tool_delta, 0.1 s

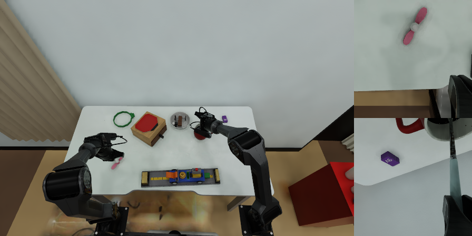R 166 885 615, 21 73 66, -90 -13 42, 11. L -321 864 361, 1 99 14, 100 0 -4, 0. Camera 1065, -1 82 57, 100 1 0

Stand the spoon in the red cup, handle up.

R522503517498500498489 L500500500
